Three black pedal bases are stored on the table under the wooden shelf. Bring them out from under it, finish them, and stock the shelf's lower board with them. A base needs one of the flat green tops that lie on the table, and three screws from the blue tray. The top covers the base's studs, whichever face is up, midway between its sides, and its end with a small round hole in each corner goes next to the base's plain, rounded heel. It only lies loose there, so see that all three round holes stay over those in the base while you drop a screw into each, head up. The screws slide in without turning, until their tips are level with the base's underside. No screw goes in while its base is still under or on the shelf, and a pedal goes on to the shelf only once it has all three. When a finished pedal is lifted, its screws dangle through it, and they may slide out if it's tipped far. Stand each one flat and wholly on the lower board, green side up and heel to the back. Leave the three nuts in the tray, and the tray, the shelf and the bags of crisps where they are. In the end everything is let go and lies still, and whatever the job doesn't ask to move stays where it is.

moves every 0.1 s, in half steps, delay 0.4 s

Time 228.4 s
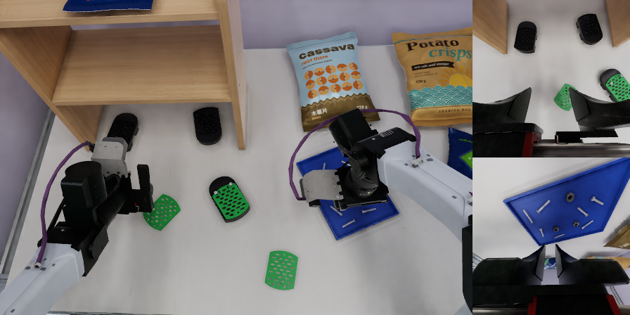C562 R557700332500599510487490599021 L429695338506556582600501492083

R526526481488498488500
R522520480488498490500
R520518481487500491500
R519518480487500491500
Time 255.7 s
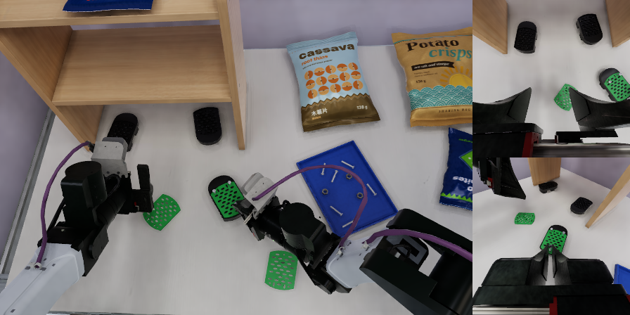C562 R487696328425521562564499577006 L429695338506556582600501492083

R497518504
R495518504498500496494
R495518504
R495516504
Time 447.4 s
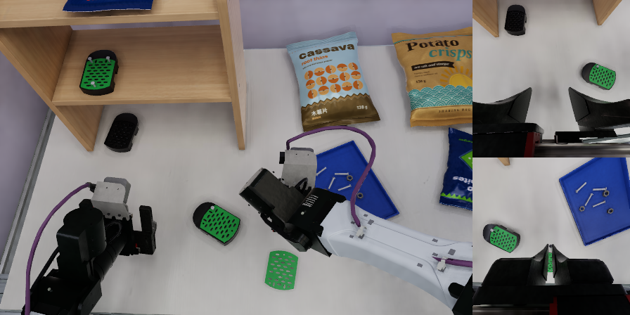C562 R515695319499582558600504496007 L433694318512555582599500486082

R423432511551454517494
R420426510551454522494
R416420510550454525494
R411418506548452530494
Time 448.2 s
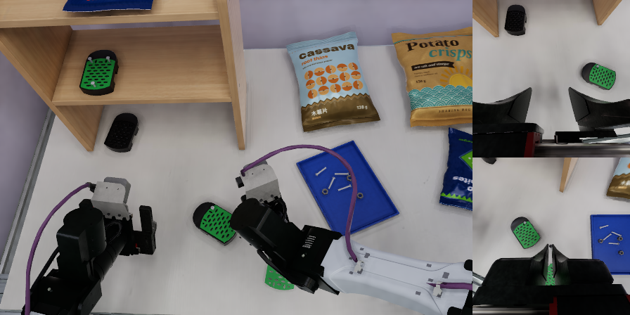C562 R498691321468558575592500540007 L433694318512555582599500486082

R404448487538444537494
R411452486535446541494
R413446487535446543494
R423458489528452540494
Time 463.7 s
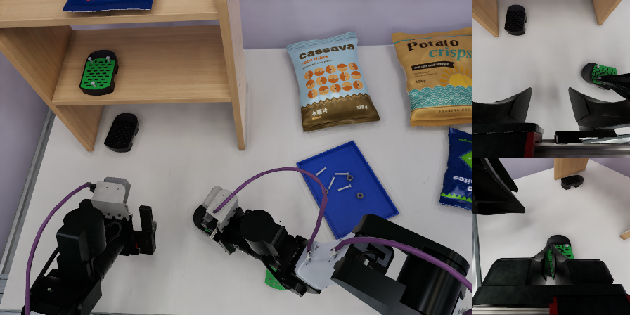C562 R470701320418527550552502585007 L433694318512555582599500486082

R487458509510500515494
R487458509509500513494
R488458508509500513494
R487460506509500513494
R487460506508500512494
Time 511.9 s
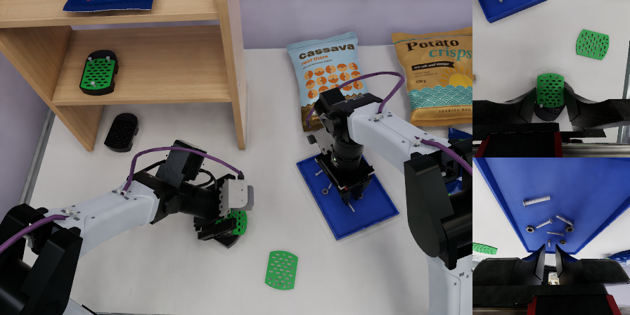C562 R550709333503599490589502545021 L484707323572569500502499400060

R490506507 L491500473496528500490
R490508503 L489500472494532501490
R493506499 L491500473493536499490
R494504496 L491500478493536499490
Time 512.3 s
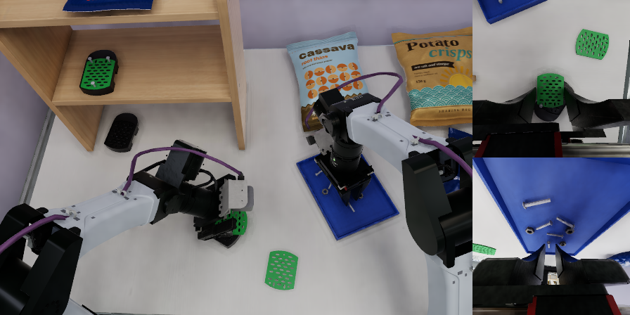C562 R550710333503599489589502546021 L484707323572569500500500400060

L490502480492538497490
L490500480494538496490
L489500481494538496490
L489500481494536496490
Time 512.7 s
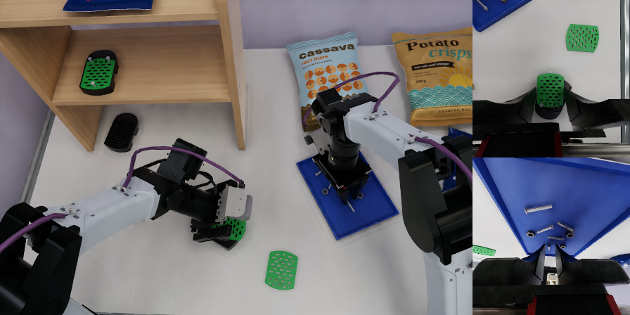C562 R549711334503599489588502548021 L483707320571570490486500401060

L487500482493536499490
L488500484493534499490
L488498486493532499490
L488498486492528497490
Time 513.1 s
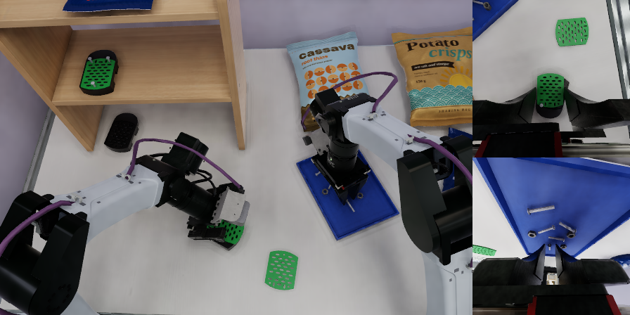C562 R549711334503599489588502548021 L483707319568570479470500405060

L488498490492526497490
L493500495494520496490
L495500498494516496490
L498500501494510496490
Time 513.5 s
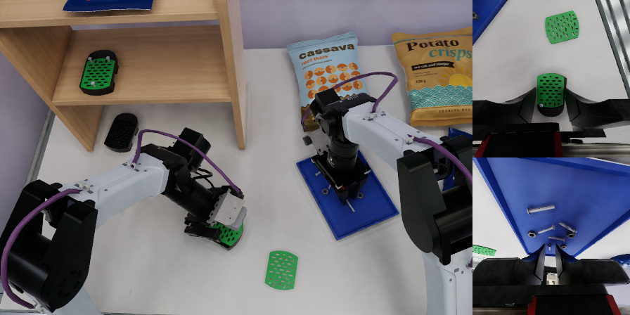C562 R549711334503599489588502548021 L482707318564571469456501410060

L501500506494504496490
L503500505494502496490
L502500504495500498490
L501498502495500498490
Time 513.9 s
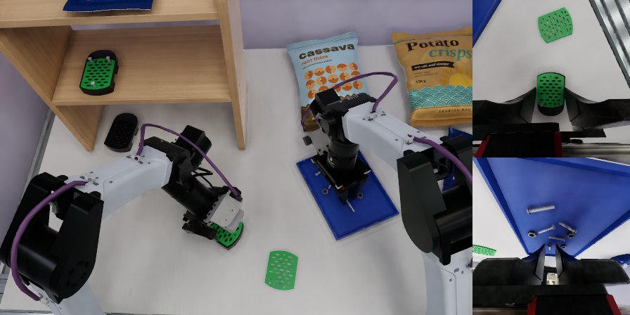C562 R549711334503599489588502548021 L481707318561571464448501414060

L501498502495500498490
L500500500
L499502498497500499490
L498502496
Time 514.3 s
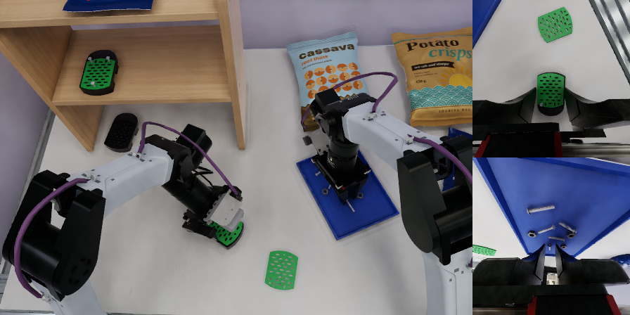C562 R549711334503599489588502548021 L481707319561570463447501415060

L498502496
L498502496
L498502496
L498502496
L498502496
L498502496
L498502496
L500502496
L500502496
L500502496
L500500496
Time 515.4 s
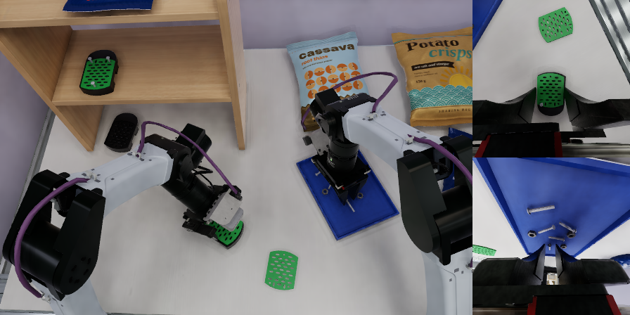C562 R549711334503599489588502548021 L481707319561570463447501415060

L498500496
L497500495
L498500492
L497500495
L497500495
L497500495
L497500495
L497500495
L497500495
L498500496
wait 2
L500498500502502499490
hold
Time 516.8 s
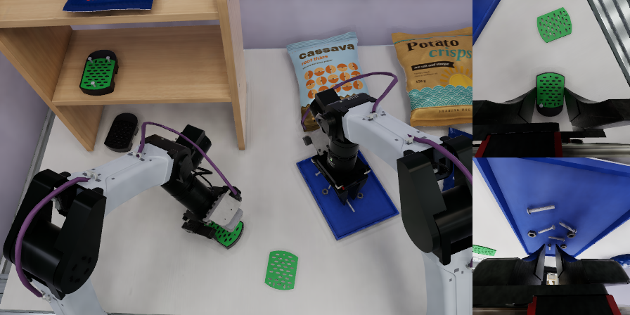C562 R549711334503599489588502548021 L481707318561570462447500415060

hold
hold
hold
hold
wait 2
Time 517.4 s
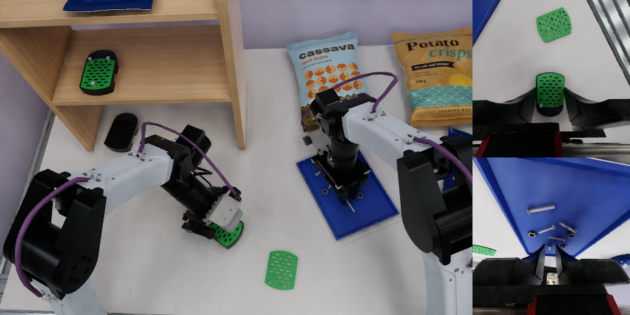C562 R549711334503599489588502548021 L481707318561570462447501415060

L500498500502502499490
L501500502504504498490
L501500502
hold
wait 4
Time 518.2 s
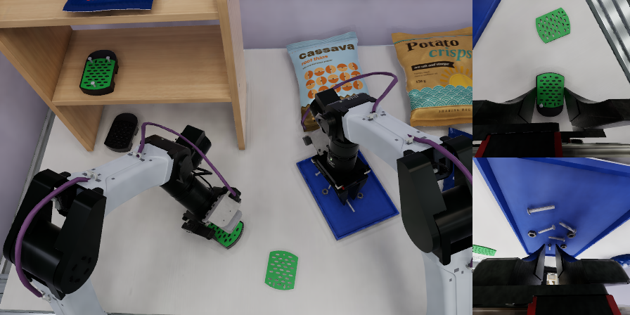C562 R549711334503599489588502548021 L481707318561570462446502416060

R502504499 L501500502502500499514
R502510499497500499500 L501500502502500499512
R502510499 L501500502500500500510
R500510500
R501506502499500498479 L502498504
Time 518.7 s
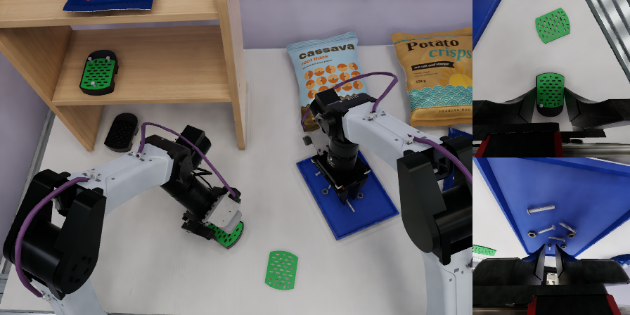C562 R549711334503599489588502548021 L481707318561570462445502416061

R501506502499500498479 L502498504
R501506502499500498487 L502498504
R500506500499500498494 L502498504
R501506502499500498494 L502498504
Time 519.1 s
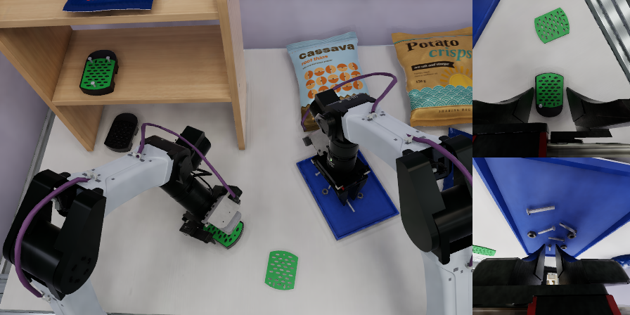C562 R549711334504599488588502548017 L481707318561569462445502416072

R501506502500500500494 L502498504
R500506500 L502486504505500497500
R501506502 L503474505509500496500
R500506500 L503454505516498492500
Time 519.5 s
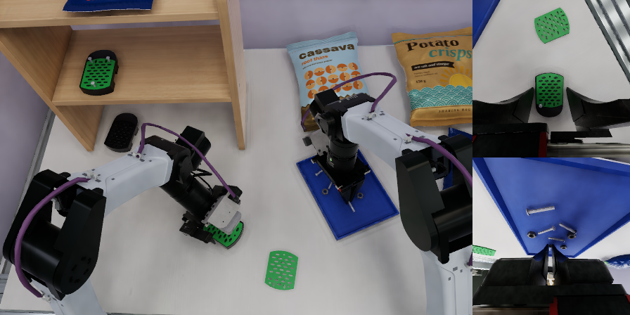C562 R549711334504599488588502548006 L481707318561569462445502416072

R500504500 L500438504522498489500
R500490500504500500494 L487444500516482492500
R502474499508500503494 L473460495508468494500
R500450500516500505494 L462486494496452497500
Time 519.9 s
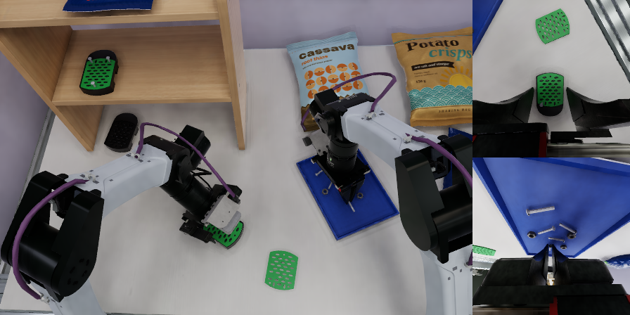C562 R549711334504599488588503548006 L481706318562570463445504416072

R498424501524500508494 L459500502492444497500
R476412496537494515494 L461504508489440496500
R450406498546488522494 L463506511491440495500
R425420492552482528494 L464504513491438495500
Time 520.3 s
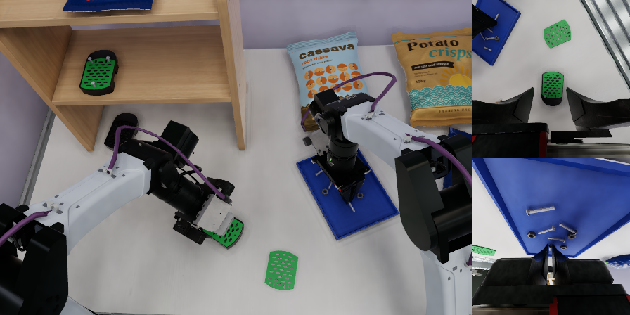C562 R549711334504599488588502548006 L479695318567570475451516414072

R408436494553480530494 L463504516493438495500
R403450497552480533494 L461504517494436496500
R400450500553482534494 L458506518494436496500
R398442506554484538494 L457506521494436496505
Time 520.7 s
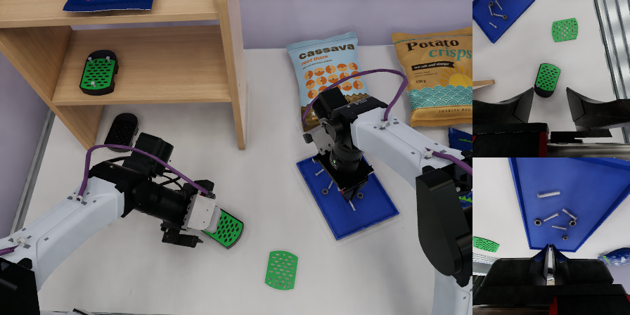C562 R547703332499600501586500551007 L472695317573568491476513404072

R394434507556484542494 L455508522496436495505
R393426508557484543494 L455508522496434495505
R393424508555484544494 L454508520497434495500
R394422507554484547494 L452506521497434495500
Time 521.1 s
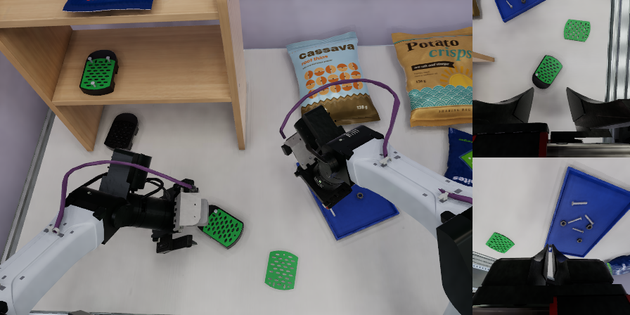C562 R534700328487597519579498562007 L466694316575565510504510401072

R394420507554484547494 L452506524497434495500
R394416507555484549494 L452506524497434495500
R393408508555484549494 L451508522499432494500
R420416515544492541494 L461508521500448496500
